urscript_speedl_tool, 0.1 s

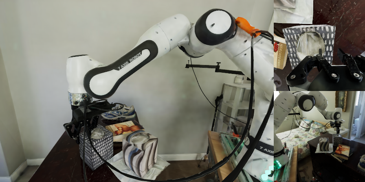R -214 355 468, -2 100 1, -66 -1 -75, 48. Camera 477, 1 27 96, 100 -5 0

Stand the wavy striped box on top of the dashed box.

speedl(in_tool([0.131, -0.154, -0.143, 0.00, 0.00, 0.00]), a=5)
rq_move(116)
